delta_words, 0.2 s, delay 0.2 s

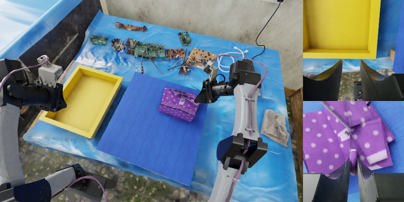R 212 647 356, -71 64 29, 67 49 56, 12. L -354 552 286, 19 83 53, 95 -1 -32, 29. Camera 814, 0 88 47, 100 0 0

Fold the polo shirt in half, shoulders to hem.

R left 3 up 5 tipleft 1 close 12 L right 0 open 1
